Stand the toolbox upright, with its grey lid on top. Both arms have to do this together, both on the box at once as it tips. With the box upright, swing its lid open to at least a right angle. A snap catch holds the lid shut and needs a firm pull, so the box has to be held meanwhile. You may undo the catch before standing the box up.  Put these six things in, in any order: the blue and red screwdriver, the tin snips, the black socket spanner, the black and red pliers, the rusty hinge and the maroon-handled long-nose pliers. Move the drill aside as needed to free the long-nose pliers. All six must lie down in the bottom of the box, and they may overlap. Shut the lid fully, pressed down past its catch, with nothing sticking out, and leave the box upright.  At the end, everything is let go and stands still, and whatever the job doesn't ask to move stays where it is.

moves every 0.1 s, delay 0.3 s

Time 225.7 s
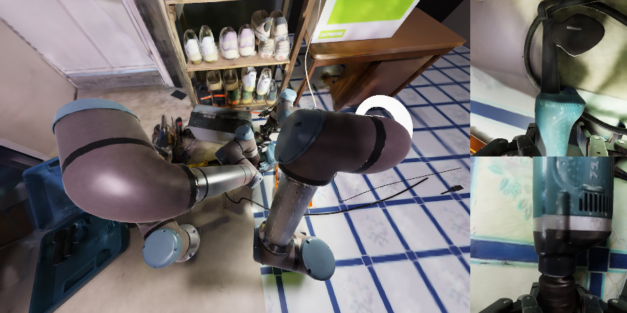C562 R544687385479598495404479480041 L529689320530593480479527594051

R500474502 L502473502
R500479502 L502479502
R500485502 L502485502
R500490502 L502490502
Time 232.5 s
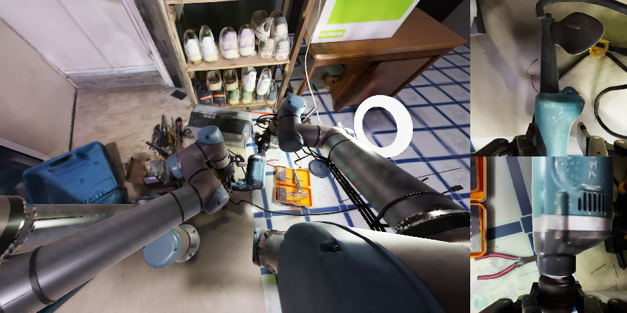C562 R532661343480598504404479518041 L493662289521593471518526595051

R502503474 L499503476
R502503474499502500490 L498503475499502501490
R502503473 L498503475
R502503477 L498503478
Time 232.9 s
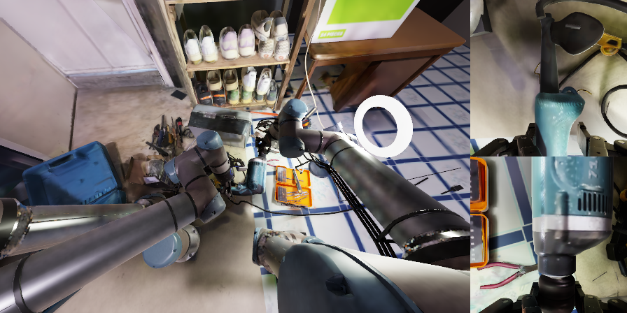C562 R532660338480598504404480519042 L493662284521593471519525595051

R501503477 L498503478
R501502477 L498503478
R501502476 L498503477
R501502474500501501490 L498503476500501500490
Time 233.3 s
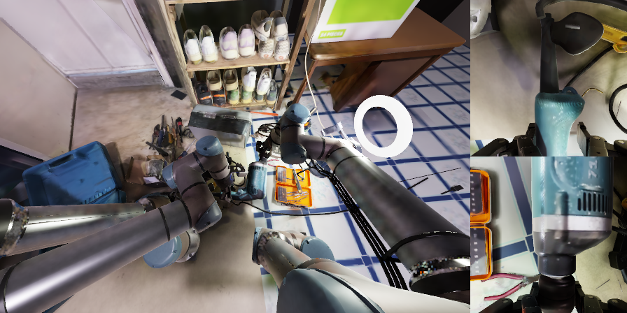C562 R533661332480598505404480520042 L493662278521593471520525595051

R501502474 L498503475
R501503473 L498503475
R501503473 L498503475
R501503477 L498503479499501501490
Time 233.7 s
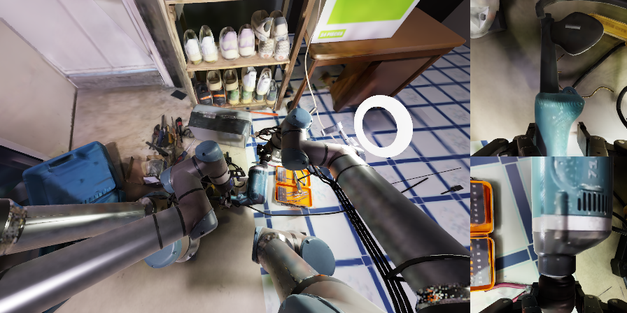C562 R533660327480598505404480521042 L493662273520593470520525595051

R501504477499501500490 L498505479
R501506478 L498507479
R501508476 L498509478499501501490
R501509475 L498510477
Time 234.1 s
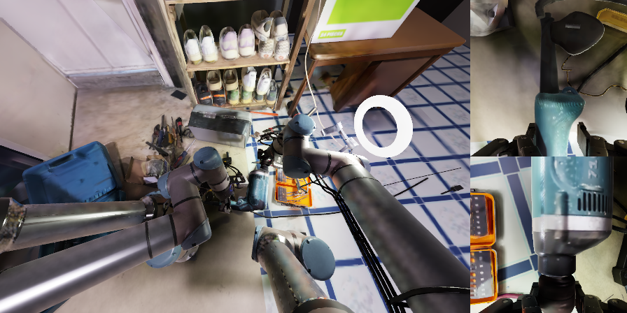C562 R533661321480598505405479521042 L493662268521593471521525594051

R501510475499501500490 L498510477
R501510475 L498511477500501501490
R501510475 L498511477
R501508480 L498509482
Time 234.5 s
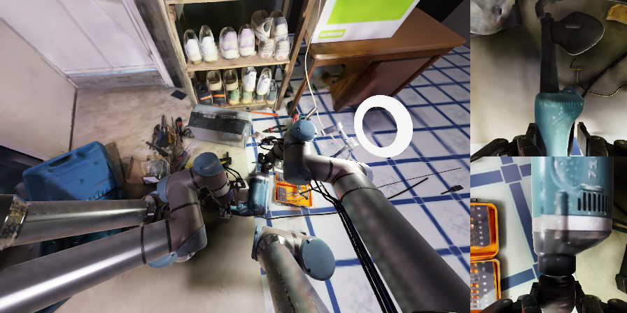C562 R534662316480598505405479522042 L493663263520593470522526594051

R501512484 L498513486
R501516487 L498517489
R500521490500501500490 L498521491
R500524491 L498524492
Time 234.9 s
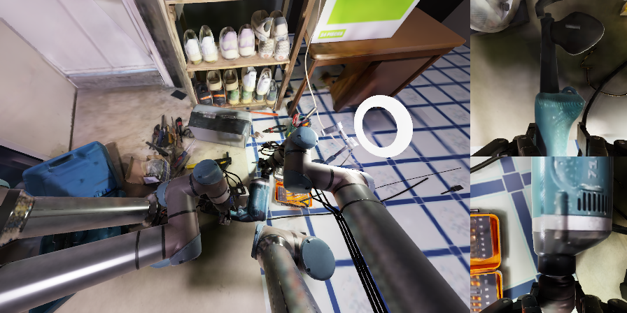C562 R534663310480598505405479522042 L493665258520593470522526594051

R500526491 L498526493500501501490
R500527492 L498527493
R500526492 L498526494
R500526494 L498527495
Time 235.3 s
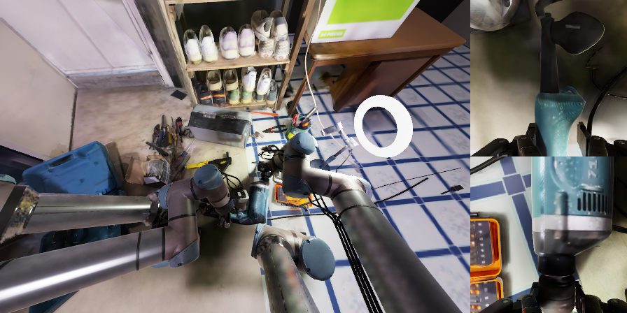C562 R534667308480598506405480523042 L493668255520593470522526594051

R500526495 L498527496
R500526497 L498527498
R500527497 L498527498
R499527498 L498528499
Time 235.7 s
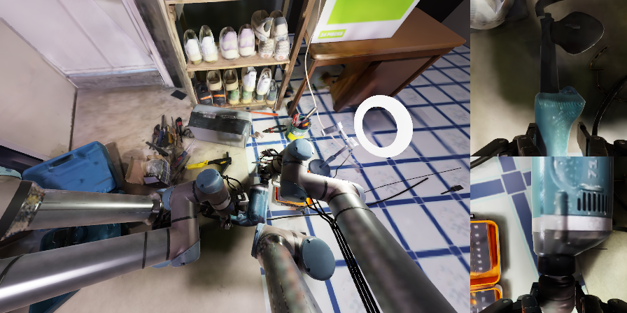C562 R534673307480598506405480523042 L493674254520593470523525594051

R499527498 L498528499
R499527498 L498528499
R499527498 L498527499
R499526498 L497527499
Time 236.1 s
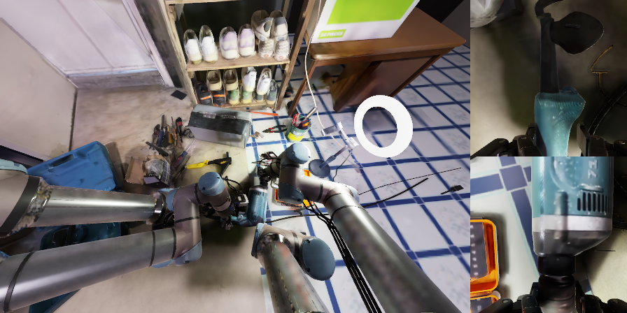C562 R534679306481598506405480523042 L493680254520593470523525594051

R499521498499500501524 L497521499500500501523
R499515498499500501524 L497515499500500501523
R499509498499500501524 L497509499500500501523
R499506498499500501524 L497506499500500501523
